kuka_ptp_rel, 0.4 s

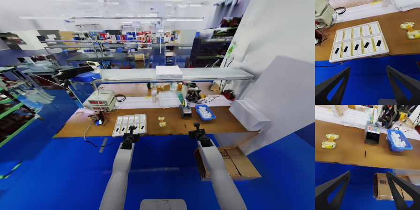R joints 6 -10 1 98 0 -40 1, 601 -286 197, 79 -7 -60, 4 -99 16, 89. L joints -6 8 0 -96 -1 41 0, 587 286 168, 76 8 -65, -1 -99 -14, 89. Torso joints -109. Base. Camera 156 60 924, 74 -1 -67, -1 -100 0

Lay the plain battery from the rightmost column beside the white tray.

R: GRIP(89.7)
SET_torso({t1 24.1})
